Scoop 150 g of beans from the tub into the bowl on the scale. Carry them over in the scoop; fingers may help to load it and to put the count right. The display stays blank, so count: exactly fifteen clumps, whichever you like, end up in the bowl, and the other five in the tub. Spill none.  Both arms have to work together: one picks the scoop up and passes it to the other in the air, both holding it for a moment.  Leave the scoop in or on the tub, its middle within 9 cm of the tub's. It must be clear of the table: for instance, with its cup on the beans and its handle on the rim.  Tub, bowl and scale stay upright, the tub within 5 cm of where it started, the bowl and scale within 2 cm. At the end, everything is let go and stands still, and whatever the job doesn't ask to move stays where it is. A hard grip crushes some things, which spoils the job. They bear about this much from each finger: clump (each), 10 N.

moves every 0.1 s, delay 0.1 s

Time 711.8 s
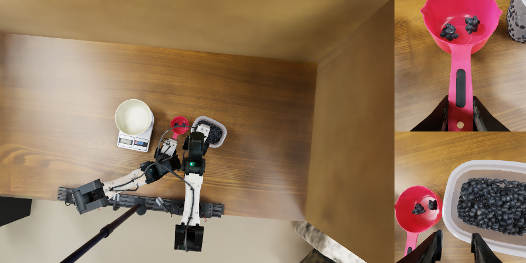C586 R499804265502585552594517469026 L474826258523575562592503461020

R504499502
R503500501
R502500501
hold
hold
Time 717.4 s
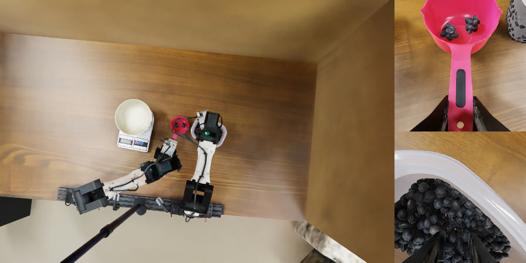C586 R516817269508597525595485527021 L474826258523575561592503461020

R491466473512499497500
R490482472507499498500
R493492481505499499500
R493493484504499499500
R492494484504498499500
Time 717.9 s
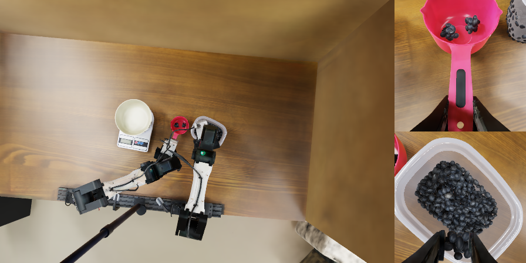C586 R514809261510593534595481526021 L474826258523575561592503461020

R492493484504498499500
R493493486504499499500
R493495488504499499500
R494496488503499500500
R494496488503499500500
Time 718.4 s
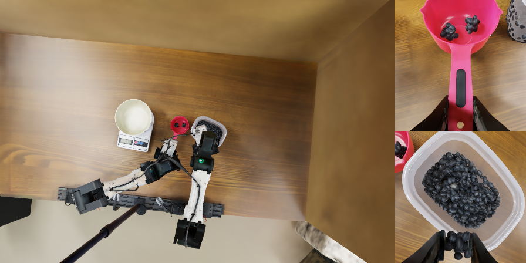C586 R513807256511592537595479525021 L474826258523575561592503461020

R493496489503498500500
R493497488
R493499491
R494499494
R494500495
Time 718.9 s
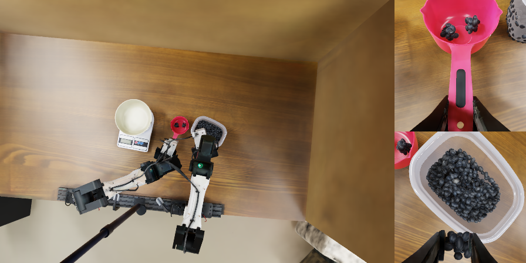C586 R512806254511592538594478525021 L474826258523575561592503461020

R495500495
R494500495
R494500495
R496499497
R497499499
R497500500
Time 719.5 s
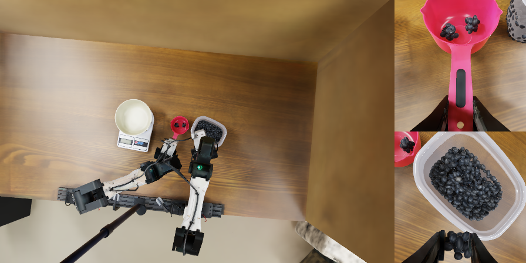C586 R511806252510591539594479525021 L474826258523575561592503461020

hold
hold
hold
hold
R489500510499504502500
R478500520497507505500
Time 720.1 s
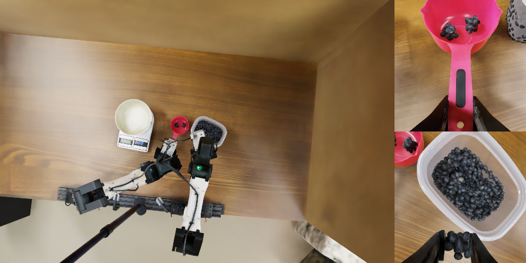C586 R509806253509592539594479527021 L474826258523575561592503461020

R472500529496512507500
R484496525498513505500
R485495525499515506500
R481495528498516506500
R474496534497516507500
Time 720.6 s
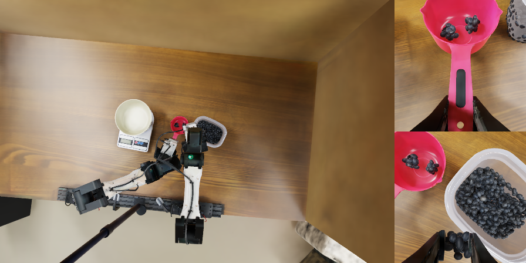C586 R497807261503594533597489521021 L474826258523575561592503461020

R483497526498514505500
R484497526498515506500
R480497528497515507500
R472497535496515508500
R480499525497513506500
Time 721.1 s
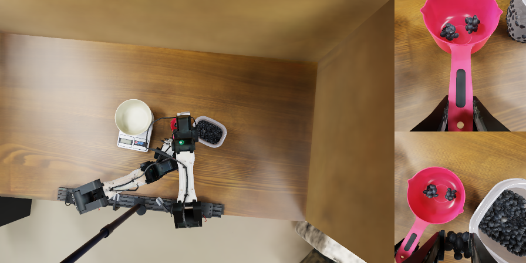C586 R487807271500596527600498508021 L474826258523575561592503461020

R485511522495512505500
R487522520492512504500
R489522518492510503500
R495529510491508501500
R501531508491506500500
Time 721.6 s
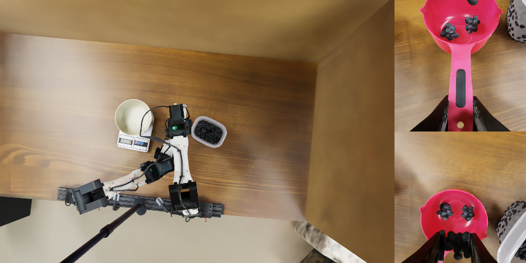C586 R481814277498598517600502498021 L474826258523575561592503461020

R502524507493505500500
R502516506495504500506
R502504507499503500506
R500481509506502501500
R499461508511502501500
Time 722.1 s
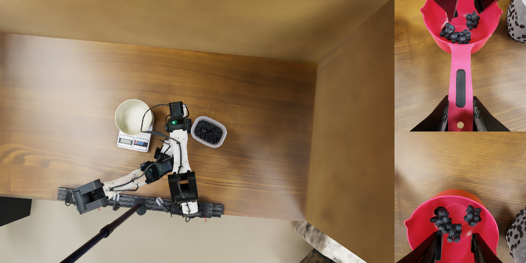C586 R481820277499599511600502497026 L474826258523575561592503461020

R507451503517505502500
R515448496522509503500
R526468485520513503500
R536486478516517503500
R530499482508514502500
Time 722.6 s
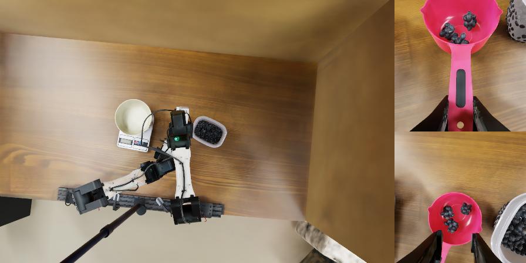C586 R486805274497592539599508490026 L474826258523575561592503461020

R527500483507514502500
R525498487509513502500
R528497485509514502500
R520496491506511502500
R517498493505509501500
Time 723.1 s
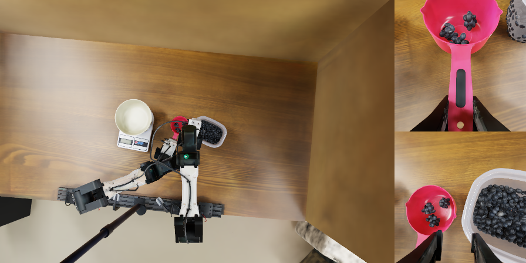C586 R494804268500587549597512478026 L474826258523575561592503461020

R517500493505509501500
R518499492504509501500
R516498494504508501500
R514498496504507501500
R513499495503507501500
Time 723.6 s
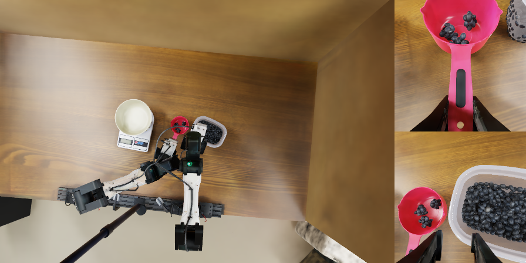C586 R498804266503584555595514473026 L474826258523575561592503461020

R513499495503507502500
R513498496504507502500
R511498497503506501500
R508499499502505501500
R506500500501504501500
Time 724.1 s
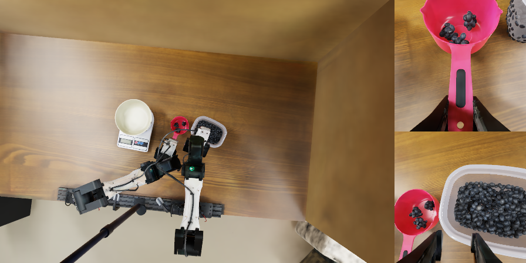C586 R500804264505581558594516470026 L474826258523575561592503461020

R506500500500504501500
R506500500500504501500
R507499500500504501500
R505499501
R503499501
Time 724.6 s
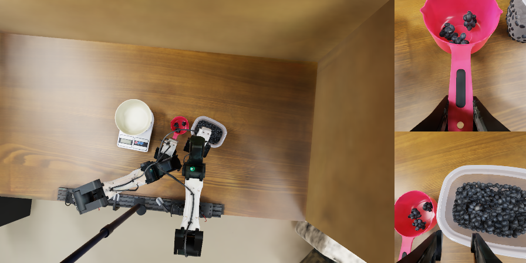C586 R502804264506581558593517467026 L474826258523575561592503461020

hold
hold
R510510507495502500500
R519520512490505500500
R517520513490504500500
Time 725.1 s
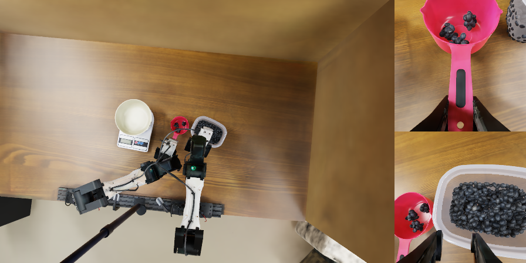C586 R504808265507585553591516463026 L474826258523575561592503461020

R518519515490504499500
R522518518490505499500
R521516517492504498500
R518518514492504498500
R515516514492503498500
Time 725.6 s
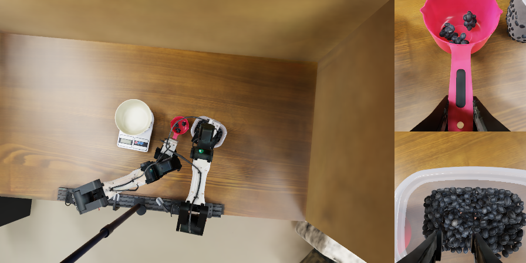C586 R511817270508591540589511455026 L474826258523575561592503461020

R515516514492502498500
R511511510495502498500
R507504506498501498500
R505499505
R504498505
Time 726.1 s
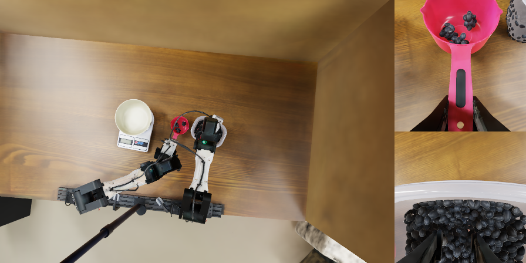C586 R514821272509594533588509452026 L474826258523575561592503461020

R504499504
R504500503
R503500502
R502505503498500499500
R502509504497499500500
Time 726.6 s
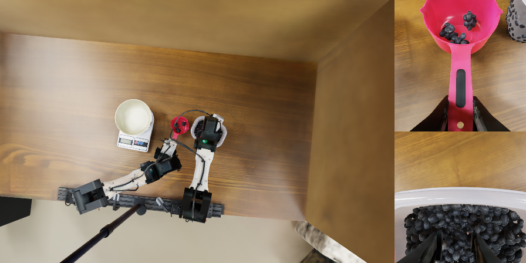C586 R515821273510594533587507452026 L474826258523575561592503461020

R501509502
R501508501498499500500
R501507502498499500500
R501508503
R501508503498499500500
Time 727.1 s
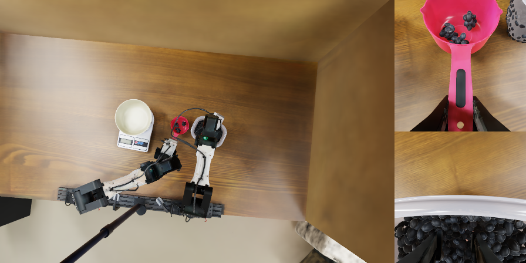C586 R515824274510595530587506451026 L474826258523575561592503461020

R501509503
R501511502497499500500
R500511500497499500500
R500510498
R500510497
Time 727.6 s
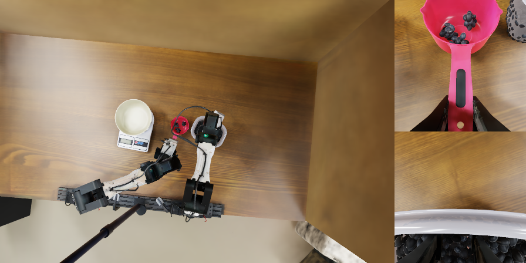C586 R515825276510595529587506451026 L474826258523575561592503461020

R500510497
R500510497
R500510497497499500493
R500509497498499500493
R501509497
R502509496497500499500
R502510496497500499500
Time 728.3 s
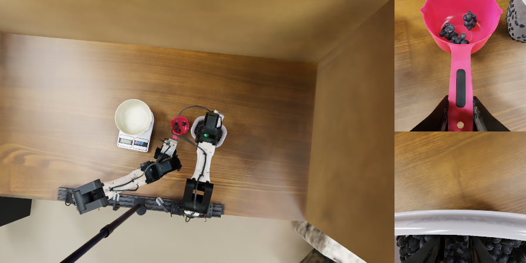C586 R515825276508595529587507452020 L474826258523576561592503461020

R502510496497500499500
R502509496
R502509496
R502509496
R502509496
R502509496
R502509496
R502509496
R502509496
R502509496
R502509496
R502510496
R502509496
R502509496
R501502493499500498506
R500495491501500498506
R501494490
R501494489
R502498492
R501501494500500499500
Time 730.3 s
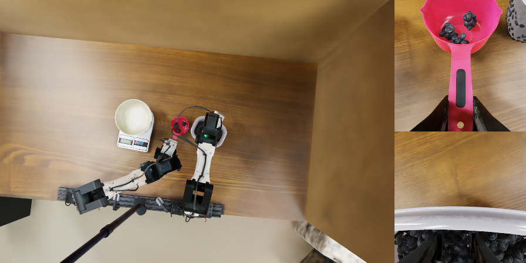C586 R516825276510595529587506451025 L474826258523576561592503461020

R501503495
R501506496499500500500
R500509496497500500500
R500512496497500500500
R500511497497499500500
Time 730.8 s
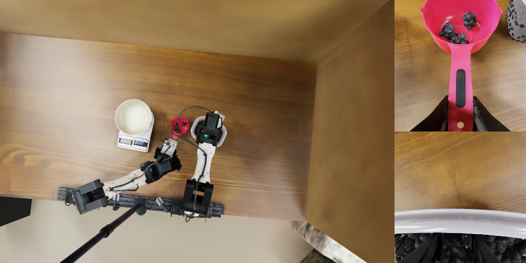C586 R516825276510595529587506451025 L474826258523576561592503461020

R500510496
R500510496
R500509496
R500509496497500500494
R500509496497500500494
R501509496
R502509495497500499500
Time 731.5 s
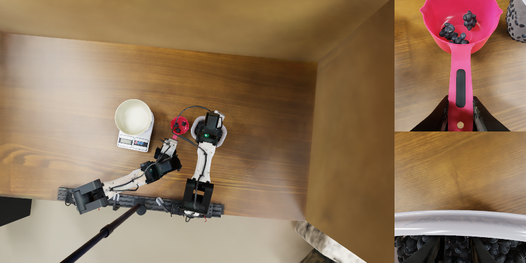C586 R515825276509595529587507451020 L474826258523576561592503461020

R502509495
R502509495
R502509495
R502509495497500499500
R502509495
R502509495
R502509495
R502509495
R502509495
R502509495
R502509495
R502509495
R502509495
R502509495
R502509495
R500502494499499498506
R498495492501499498506
R496494492
R493494491502498499500
R493497493501498499500
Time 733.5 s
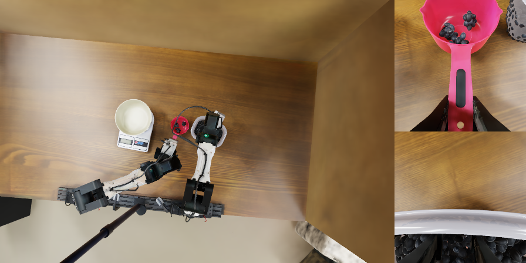C586 R516825276510595530587506451026 L474826258523576561592503461020

R495501495499498500500
R496503497
R496505498
R496508499498498500500
R497510499497498500500
R497509499497498500500
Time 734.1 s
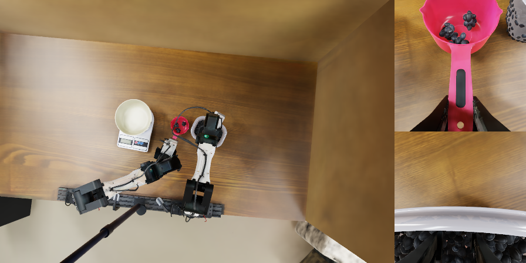C586 R516825276510595529587506451026 L474826258523576561592503461020

R496509498497499500500
R496509496497499500500
R496508495497499500500
R496501497499498500494
R496498498501498500494
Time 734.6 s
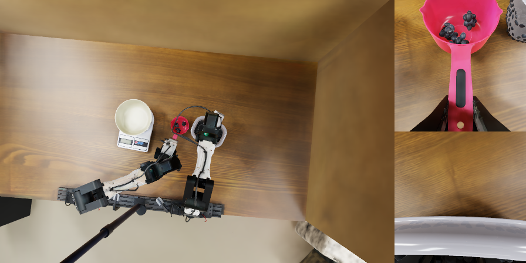C586 R516828276510596527587504451023 L474826258523576561592503461020

R496498498
R497498498
R498497499
R498497499
R498497500
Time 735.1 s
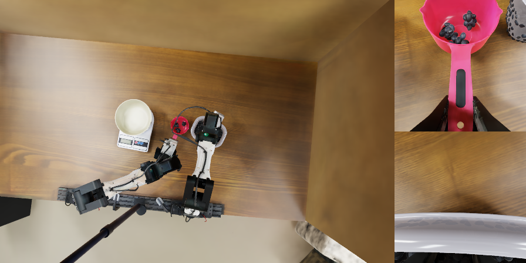C586 R515828275510596526587504452020 L474826258523576561592503461020

R498496501
R499496502
R499497502
R499498502
R499499501
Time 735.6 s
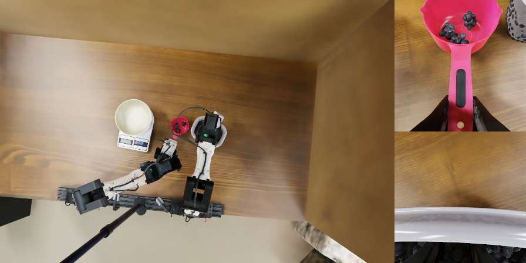C586 R515828275510596527588504452020 L474826258523576561592503461020

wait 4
R500500501500500500506
R500500500500500500506
R500499500500500500495
R500499500500500500492
hold
hold
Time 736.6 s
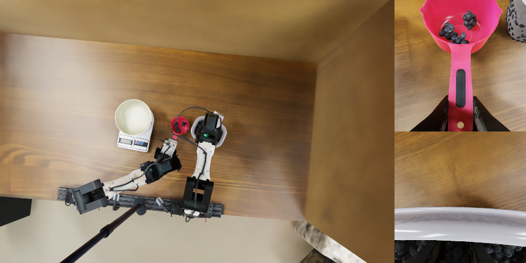C586 R515828275510596527588505452019 L474826258523576561592503461020

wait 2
R499495500
R499491500502500500500
R499481498505500499500
R498474495507500499500
R496465488510500498500
R494458483512500498500
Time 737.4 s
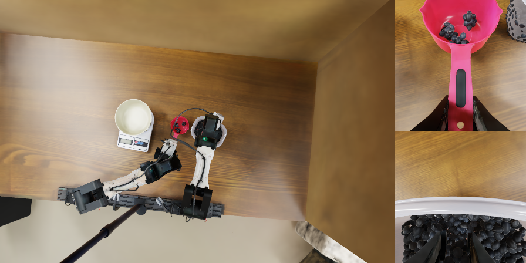C586 R515818274511593535588507453019 L474826258523576561592503461020

R485466479511497498500
R479478480508495499500
R477493481503494500500
R486502488500496500500
R488503490500497500500
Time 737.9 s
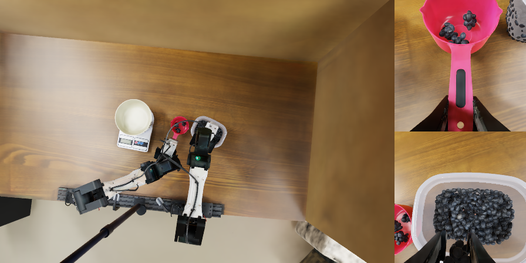C586 R508806267511587548591511460019 L474826258523576561592503461020

R488504490499497500500
R487502490500496500500
R490502492
R492503492499498500500
R493504493499498500500
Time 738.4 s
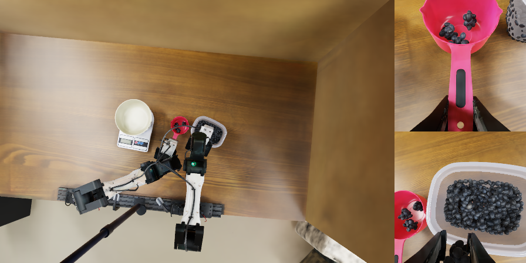C586 R503805264508586551593512465019 L474826258523576561592503461020

R493505492
R493505492499498500500
R494505492
R497506494
R498506496
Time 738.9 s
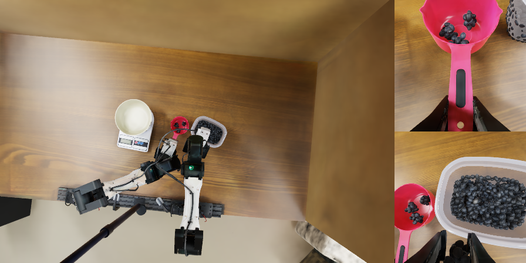C586 R500804262507585553594512468019 L474826258523576561592503461020

R500507497
R500507497
R501507497
R501507497
R501507497
R501506498
R501505498
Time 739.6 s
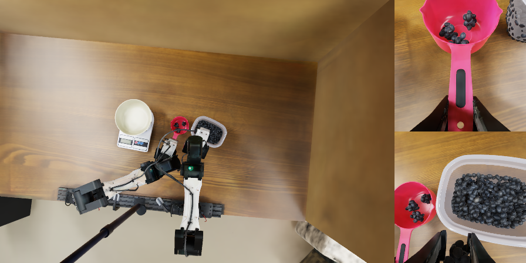C586 R500805261507585552594512468019 L474826258523576561592503461020

R501504499
R501503499
R501502500
hold
hold
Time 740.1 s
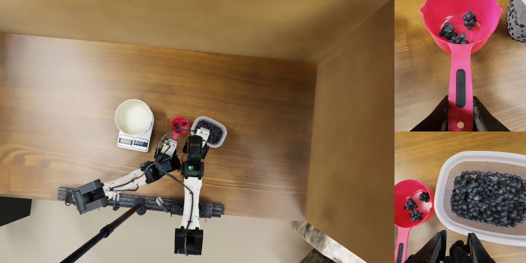C586 R500806261507586551594512468019 L474826258523576561592503461020

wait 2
R489500510495503505500
R478500520490506510500
R479494525493506509500
R477486533496508511500
R472486534494509513500
